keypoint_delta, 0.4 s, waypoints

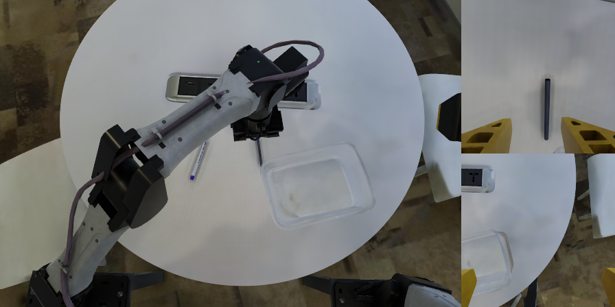R 350 418 189, -1 89 45, 100 2 -2, 94. L 43 672 268, 1 100 2, 99 -2 10, 37. Camera 725, -1 95 31, 100 1 0

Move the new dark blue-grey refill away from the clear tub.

L505498499501499500510500501
